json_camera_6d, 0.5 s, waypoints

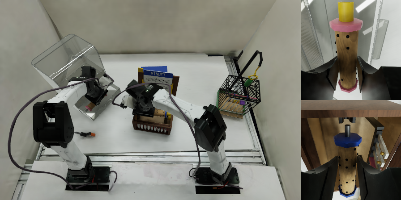R -5 62 851, -15 31 94, 14 -93 33, 34. L -306 3 935, 4 18 98, 80 58 -14, 32. Camera 882, -1 -50 -87
{"right": {"position": [-0.005, 0.062, 0.851], "rotation": [-0.979, -0.179, -0.097, 0.137, -0.932, 0.335], "gripper": 0.034}, "left": {"position": [-0.306, 0.003, 0.935], "rotation": [0.594, -0.795, 0.123, 0.803, 0.579, -0.139], "gripper": 0.032}}

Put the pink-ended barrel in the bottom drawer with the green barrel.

{"right": {"position": [-0.021, 0.068, 0.870], "rotation": [-0.977, -0.196, -0.087, 0.157, -0.929, 0.336], "gripper": 0.000}, "left": {"position": [-0.304, 0.030, 0.968], "rotation": [0.599, -0.786, 0.154, 0.799, 0.572, -0.188], "gripper": 0.000}}
